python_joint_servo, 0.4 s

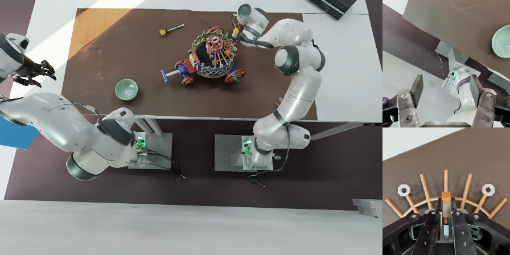R joints -14 44 27 -87 -70 142 81, 806 -329 34, 52 -25 -81, -43 -90 0, 12. L joints 37 -46 9 -129 5 84 17, 168 651 368, 1 -1 -100, 51 -86 1, 66. Camera -219 11 1142, 25 1 -97, 3 -100 0
right.servo_j([-0.248, 0.770, 0.479, -1.522, -1.215, 2.475, 1.409])
right.gripper.move(0.012)
left.servo_j([0.638, -0.810, 0.162, -2.258, 0.085, 1.469, 0.301])
left.gripper.move(0.066)

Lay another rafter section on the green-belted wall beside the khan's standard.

right.servo_j([-0.359, 0.557, 0.579, -1.678, -1.018, 2.447, 1.223])
right.gripper.move(0.000)
